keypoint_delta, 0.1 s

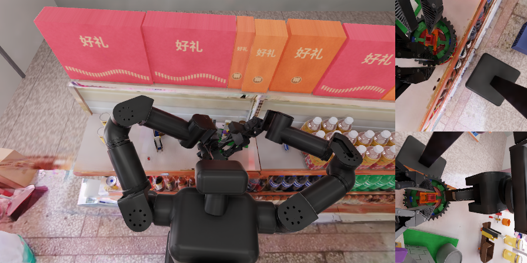R 119 1011 506, -64 74 -20, -30 0 95, 32. L 52 1036 474, -1 100 1, -91 0 -43, 14. Camera 1088, 1 85 53, 100 -1 0

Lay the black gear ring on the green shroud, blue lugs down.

R495506497502500494499500502 L500500500513500506487499494
